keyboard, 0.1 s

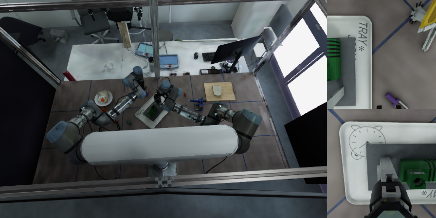R -61 1438 801, -26 95 15, -62 -4 -78, 60. L -220 1416 873, -1 100 0, -78 0 62, 21. Camera 1651, 0 91 42, 100 0 0

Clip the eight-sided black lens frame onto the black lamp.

R> x39 L> x1
